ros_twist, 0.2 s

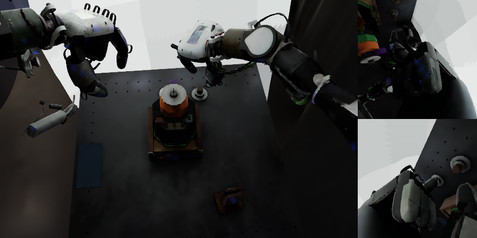R 625 -68 86, -24 35 -91, -81 -59 -1, 35, tips 40 101 67, 43 41 73, 23 74 2, 36 73 -13, 47 71 -29. L 554 131 209, -37 -56 -74, 87 -49 -7, 57, tips 33 -114 79, 31 -30 82, 25 -73 17, 41 -70 5, 56 -67 -8. Camera 160 47 690, 50 -6 -86, -13 -99 0

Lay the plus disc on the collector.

right_twist: {linear: {x: 0.002, y: 0.003, z: -0.037}, angular: {x: 0.01, y: 0.01, z: 0.00}}
right_gripper: {position: 0.033}
right_thumb: {thumb_x: 0.000, thumb_y: 0.000, thumb_z: 0.000}
right_index: {index_x: 0.000, index_y: 0.000, index_z: 0.000}
right_middle: {middle_x: 0.000, middle_y: 0.000, middle_z: 0.000}
right_ring: {ring_x: 0.000, ring_y: 0.000, ring_z: 0.000}
right_little: {little_x: 0.000, little_y: 0.000, little_z: 0.000}
left_twist: {linear: {x: 0.000, y: 0.000, z: 0.000}, angular: {x: 0.00, y: 0.00, z: 0.00}}
left_gripper: {position: 0.063}
left_thumb: {thumb_x: 0.000, thumb_y: 0.000, thumb_z: 0.000}
left_index: {index_x: 0.000, index_y: 0.000, index_z: 0.000}
left_middle: {middle_x: 0.000, middle_y: 0.000, middle_z: 0.000}
left_ring: {ring_x: 0.000, ring_y: 0.000, ring_z: 0.000}
left_little: {little_x: 0.000, little_y: 0.000, little_z: 0.000}
